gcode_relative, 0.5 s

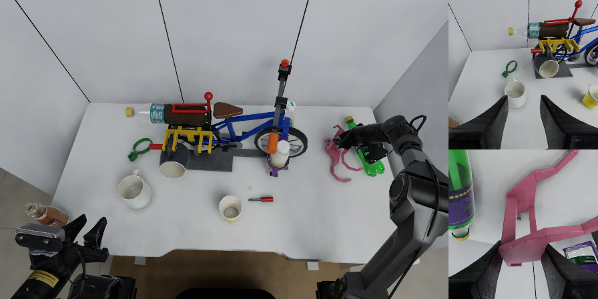R 476 -390 99, 43 26 -86, -52 86 0, 46. L 128 292 292, 86 -11 -49, -12 -99 1, 40. Camera 1 -6 850, 49 2 -87, 3 -100 -1

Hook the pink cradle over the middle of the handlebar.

T1 G91 G1 X1.9 Y29.0 Z69.0 A-9.5 B-7.2 C7.8 S31.7
T2 G91 G1 X0.0 Y0.0 Z0.0 A0.0 B0.0 C0.0 S39.7
